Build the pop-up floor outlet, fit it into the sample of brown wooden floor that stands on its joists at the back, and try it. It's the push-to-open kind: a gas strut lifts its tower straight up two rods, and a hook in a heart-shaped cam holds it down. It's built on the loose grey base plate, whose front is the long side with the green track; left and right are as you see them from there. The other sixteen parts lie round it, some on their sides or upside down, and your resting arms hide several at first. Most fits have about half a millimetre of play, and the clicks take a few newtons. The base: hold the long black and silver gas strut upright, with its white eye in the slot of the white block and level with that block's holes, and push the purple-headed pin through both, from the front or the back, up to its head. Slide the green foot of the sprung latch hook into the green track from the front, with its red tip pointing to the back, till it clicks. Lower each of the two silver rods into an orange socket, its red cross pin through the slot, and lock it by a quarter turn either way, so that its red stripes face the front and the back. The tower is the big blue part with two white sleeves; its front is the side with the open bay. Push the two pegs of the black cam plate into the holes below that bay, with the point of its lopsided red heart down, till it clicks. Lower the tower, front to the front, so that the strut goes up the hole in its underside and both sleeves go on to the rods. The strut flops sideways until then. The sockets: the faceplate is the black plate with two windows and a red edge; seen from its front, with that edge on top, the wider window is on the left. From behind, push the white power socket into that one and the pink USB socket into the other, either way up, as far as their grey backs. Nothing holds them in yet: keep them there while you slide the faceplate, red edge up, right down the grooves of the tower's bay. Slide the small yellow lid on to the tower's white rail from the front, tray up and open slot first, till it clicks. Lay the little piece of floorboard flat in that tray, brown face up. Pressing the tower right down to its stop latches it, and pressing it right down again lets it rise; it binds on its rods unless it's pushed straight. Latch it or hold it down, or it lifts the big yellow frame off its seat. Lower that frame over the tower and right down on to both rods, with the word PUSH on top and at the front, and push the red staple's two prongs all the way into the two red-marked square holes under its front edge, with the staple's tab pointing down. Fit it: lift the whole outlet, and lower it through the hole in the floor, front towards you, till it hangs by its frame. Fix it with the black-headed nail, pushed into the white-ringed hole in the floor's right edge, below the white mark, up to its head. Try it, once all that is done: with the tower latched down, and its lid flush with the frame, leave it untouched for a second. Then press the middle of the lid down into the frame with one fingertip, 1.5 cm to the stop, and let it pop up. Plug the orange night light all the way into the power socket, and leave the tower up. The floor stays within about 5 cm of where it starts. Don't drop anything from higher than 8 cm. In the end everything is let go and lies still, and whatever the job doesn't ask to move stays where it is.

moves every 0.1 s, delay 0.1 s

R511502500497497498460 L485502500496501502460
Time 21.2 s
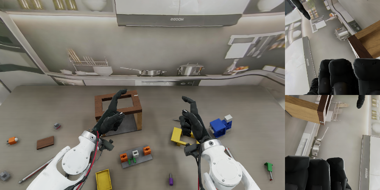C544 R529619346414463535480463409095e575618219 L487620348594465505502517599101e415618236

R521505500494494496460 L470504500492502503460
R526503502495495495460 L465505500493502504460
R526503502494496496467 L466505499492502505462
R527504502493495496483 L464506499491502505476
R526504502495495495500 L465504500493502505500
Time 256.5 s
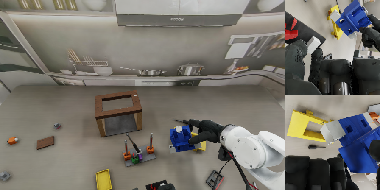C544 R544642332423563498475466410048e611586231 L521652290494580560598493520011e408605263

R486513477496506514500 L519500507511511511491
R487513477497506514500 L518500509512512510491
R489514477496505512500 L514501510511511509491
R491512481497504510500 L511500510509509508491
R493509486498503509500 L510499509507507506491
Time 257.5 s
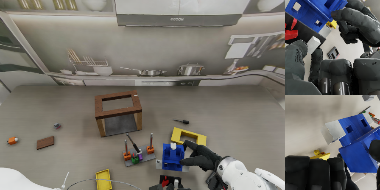C544 R537650317408538504476451416048e610589221 L528656295492565576599513499011e418603273

R498503495499502503500 L505499509
R498503495500502504500 L505499508502501500491
R497503495500501504500 L504499508502502501491
R498503497 L504498506
L503496506
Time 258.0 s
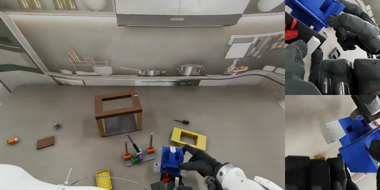C544 R536652315406533506477449417048e609590219 L529657297493563577599515497011e419602274

L503496503
L503496503
L503496503
L502496503
L502497503
L501498502
hold
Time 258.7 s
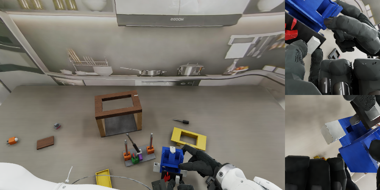C544 R535652315406533506477449417048e609590219 L530657298493563577599514497011e420602275

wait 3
L499500503
L498500505500499501491
L497501507
L497503507499498501491
L498502504
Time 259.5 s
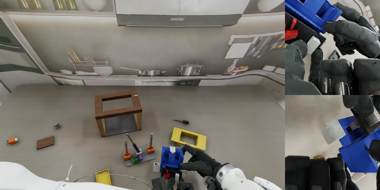C544 R535652315406533506477449417048e609590219 L529657300492563577599515498011e420602275

hold
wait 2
L500502499
L501503499500500501491
L501502499
hold
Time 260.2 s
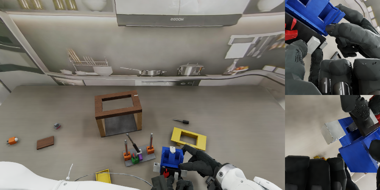C544 R535652315406533506477449417048e609590219 L529657301491563577599516499011e420602275

hold
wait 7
L500502502
L500502503500501500491
L500502504
L500501506
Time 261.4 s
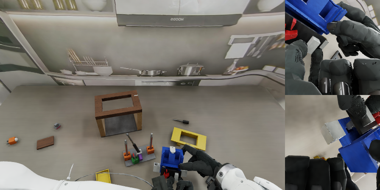C544 R535652315406533506477449417048e609590219 L529658301491564577599516498011e420602275

L500502506
L499502507
R499499499 L499502506
R498499498 L498501506
R498499498 L497501505
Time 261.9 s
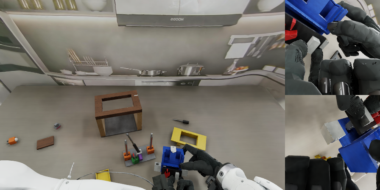C544 R536652315406534507476450417048e609590219 L530659301492564577599516497011e421601276

R497499498 L497500505
R498499498 L497500505
R498499499 L497500505
R498499499 L497500506
R498499499 L497500506
R498499499 L497500506
R498499499 L497500506
R498499499 L497500506
R498499499 L497500506
R498499499 L497500506
R498499499 L497500504
R498499499 L498499502500501501492
R498499499 L498498501
L499497501499501500492
L499498502
L498498503
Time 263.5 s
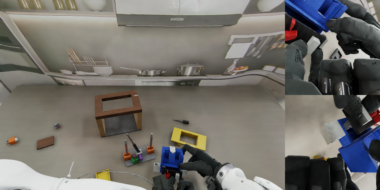C544 R535652315406533506477449417048e609590219 L530658300493565576599516495011e420601276

L498498504
L499498504
L499498504
L499498504
L499499503
L499499503
L499499502
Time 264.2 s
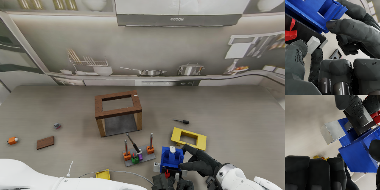C544 R536652315406533506477449417048e609590219 L530658301493565576599516495011e420600276

hold
hold
hold
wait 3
L500501500498501501492
L499501502497501501492
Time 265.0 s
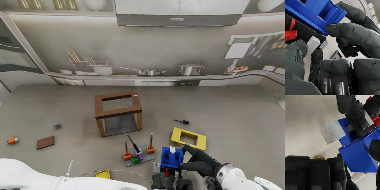C544 R535652315406533506477449417048e609590219 L529658301493565575598517494011e420600276

L500501505
L500502506
L500502505
L501502504
L501501503
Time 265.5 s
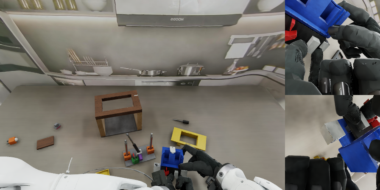C544 R536652315406533506477449417048e609590219 L529659303493566575598517494011e420600277

L500501502
hold
hold
L500501503
L501502504
L501503505
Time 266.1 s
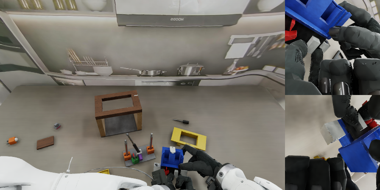C544 R536652315406533506477449417048e609590219 L530659304493566574598517494011e420599277

L501503505
L500503505
L500503504
L500503505500501500492
L499504506
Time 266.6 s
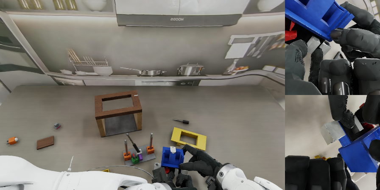C544 R536652315406534507476449417047e609590219 L531660305494567574598516493011e421599278

R497499499 L498504506
R497500498 L497503505
R496499498 L497503504
R496499498 L497503504
R496499498 L497503504
R496499497 L496503504
R496499497 L496503504
R496499498 L496503504
R496499498 L496503504
R496499498 L496503504
R496499497 L496503504
R496499497 L496503504
R496499498 L496503504
R496499498 L496501502
R496499498 L496500499
R496500497 L496499497
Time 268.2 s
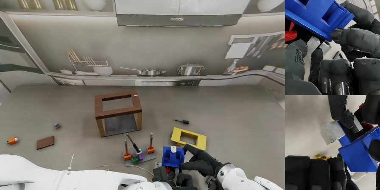C544 R536652315406534506476450417047e609590219 L530660306495567574598516493011e421599278

R498500498 L496498496
L498499497
L499501498
R501502500 L499501498
R501502500
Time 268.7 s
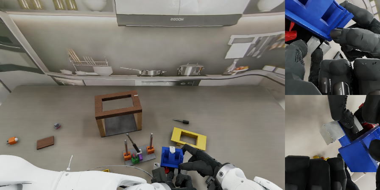C544 R535652315406533506477449417047e609590219 L530660305494566575598517493011e420599278

hold
R502501501
hold
hold
L500500500500500500514
L500500500500500500511
L500500499500500500506
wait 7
R493488504502499501500 L496498490
R486477509504497502500 L491495480
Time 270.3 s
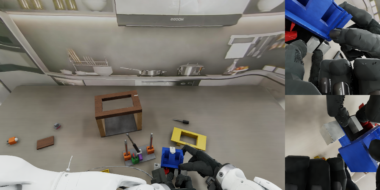C544 R535651315406533505478449417047e609590219 L529659304494566575598517494018e418599277

R486475511505496502500 L482493476
R489479511505497502500 L473491480
R489481509504497501500 L469491484
R488480509505497501500 L471489481497499499500
R487479510505496502500 L473488478494499497500
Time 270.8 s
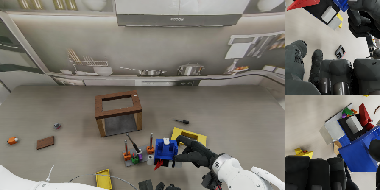C544 R528640320405530502484456412047e608591222 L517655293494567574599516493018e408597272

R488483508504497502500 L478490480493499497500
R486481509506496501500 L492492476489498495500
R482478510507495501500 L505492470485496493500
R479474512507494502500 L512490471483496491500
R479474511507494502500 L514490473483496490500
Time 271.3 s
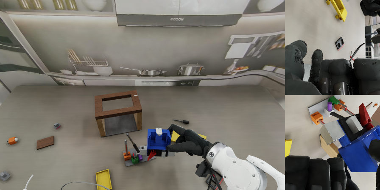C544 R520630324404528496493465407047e606594227 L514651279499583556600505496018e400596267

R479475511508494501500 L513490478484496490500
R479476510508494501500 L513490480485496490500
R478476510508493501500 L512489485485495490500
R478477510509493501500 L512489486485495490500
R478478510509494500500 L510488490485494489500
